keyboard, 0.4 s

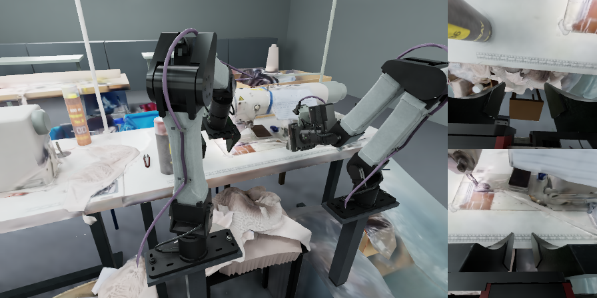R 263 419 851, -31 38 87, 94 -3 35, 38. L -27 372 714, -19 89 41, 90 0 43, 86. Camera 480, 0 46 89, 100 0 0

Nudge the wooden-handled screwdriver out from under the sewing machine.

R> d2 f3 w10 e1 j1
